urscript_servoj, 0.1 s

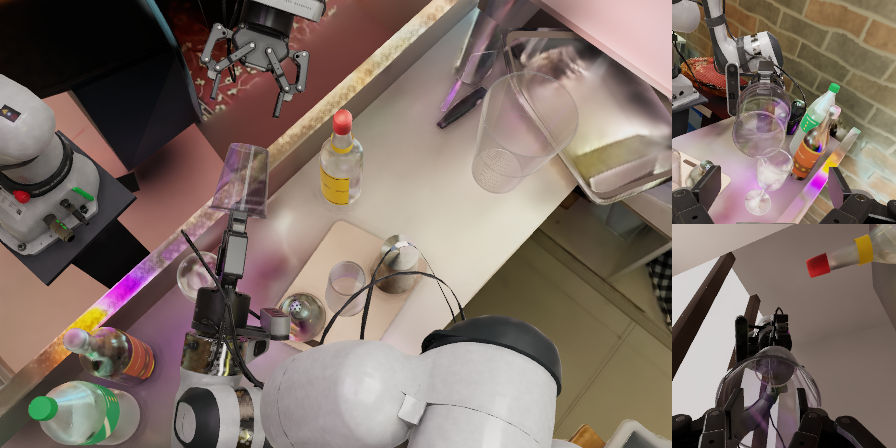R joints 32 17 75 -149 -119 69 -105, 126 50 348, 83 49 26, 6 38 -92, 48. L joints 11 2 -35 -118 -46 70 116, 238 138 381, -85 -37 -38, -50 81 32, 89. Camera -26 -257 1213, 25 21 -95, 64 -77 0
servoj([0.5526, 0.2933, 1.3115, -2.6011, -2.0780, 1.2125, -1.8375]) # right
rq_move(118) # right
servoj([0.1934, 0.0266, -0.6103, -2.0626, -0.8052, 1.2217, 2.0179]) # left
rq_move(2) # left

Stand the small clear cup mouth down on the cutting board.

servoj([0.5546, 0.3036, 1.3145, -2.5955, -2.0689, 1.2070, -1.8456]) # right
servoj([0.1960, 0.0262, -0.6056, -2.1048, -0.8824, 1.2417, 2.1879]) # left
rq_move(1) # left
